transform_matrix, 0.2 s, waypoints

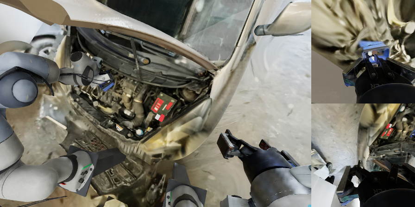R 345 -362 1204, 48 2 -88, 3 100 3, 88. L 558 411 666, 0 0 -100, -65 76 0, 27. Camera 305 -181 1631, 17 18 -97, 26 -96 -13
right matrix: -0.877 0.029 0.480 0.345 0.042 0.999 0.016 -0.362 -0.479 0.034 -0.877 1.204; gripper: 0.088
left matrix: -0.762 -0.648 -0.003 0.558 -0.648 0.762 -0.005 0.411 0.005 -0.002 -1.000 0.666; gripper: 0.027

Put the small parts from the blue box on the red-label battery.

left matrix: -0.762 -0.648 -0.003 0.561 -0.648 0.762 -0.004 0.413 0.005 -0.001 -1.000 0.657
